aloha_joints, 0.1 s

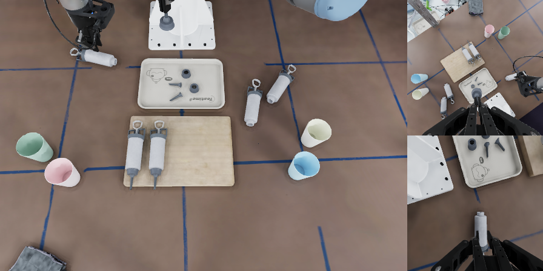R joints 8 -95 129 -80 95 13, 176 -294 91, 0 0 -100, 95 -32 0, 25. L joints -33 -162 -107 -43 -111 -31, 366 -27 405, 0 1 -100, -59 -81 -1, 6. Camera 861 11 809, -41 6 -91, 6 100 4
[-0.569, -2.825, -1.869, -0.746, -1.944, -0.543, 0.07, 0.141, -1.654, 2.256, -1.398, 1.651, 0.225, 0.29]

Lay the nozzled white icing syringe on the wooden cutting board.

[-0.569, -2.825, -1.869, -0.746, -1.944, -0.543, 0.00, 0.140, -1.653, 2.246, -1.389, 1.650, 0.220, 0.70]
